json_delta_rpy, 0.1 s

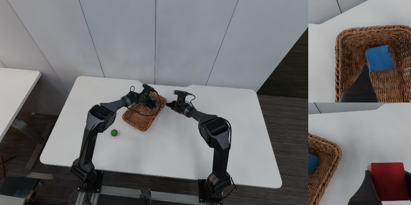R 453 -149 125, 57 -9 -82, -13 -99 2, 48. L 488 46 108, 49 -29 -82, -50 -86 1, 71. Camera -174 -25 1059, 57 3 -82, 7 -100 1

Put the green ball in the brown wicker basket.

{"right": {"position": {"x": -1.9, "y": 8.6, "z": 0.2}, "rotation": {"roll": -0.1, "pitch": 0.0, "yaw": 2.3}, "grip": 0.04}, "left": {"position": {"x": -7.5, "y": 5.9, "z": -0.4}, "rotation": {"roll": 0.2, "pitch": 0.6, "yaw": -1.1}, "grip": 0.73}}
